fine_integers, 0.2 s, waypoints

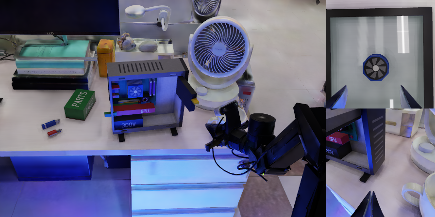R 423 -150 95, 69 66 -29, 68 -73 -3, 0. L 408 668 88, 36 6 -93, 15 -99 -1, 65. Camera -246 -40 699, 77 4 -64, 9 -99 5
42269,-15040,9476,-20657,-7903,-15136,0,40820,66843,8762,-30472,-2304,-5689,6488

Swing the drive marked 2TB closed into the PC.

42344,-13766,12480,-18973,-9310,-14216,0,40807,66824,8735,-30482,-2306,-5679,6605
